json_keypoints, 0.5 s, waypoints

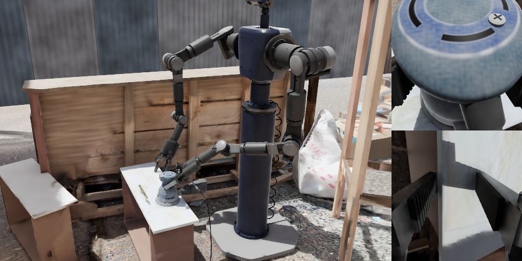R 488 -267 379, 47 5 -88, 87 10 47, 41. L 543 70 476, 77 -24 -59, -28 -96 4, 59. Camera 966 1602 1333, -33 -88 -34, -94 35 0
{"right": {"points": [432.0, -273.1, 484.2, 461.9, -270.0, 364.2, 515.0, -263.8, 392.9]}, "left": {"points": [450.2, 99.0, 546.0, 532.0, 31.6, 477.2, 553.8, 107.7, 474.2]}}

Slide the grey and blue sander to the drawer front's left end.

{"right": {"points": [432.2, -273.2, 484.3, 463.4, -269.9, 364.9, 513.7, -264.0, 392.1]}, "left": {"points": [453.1, 71.1, 547.1, 533.0, 4.0, 477.3, 555.5, 74.3, 474.6]}}
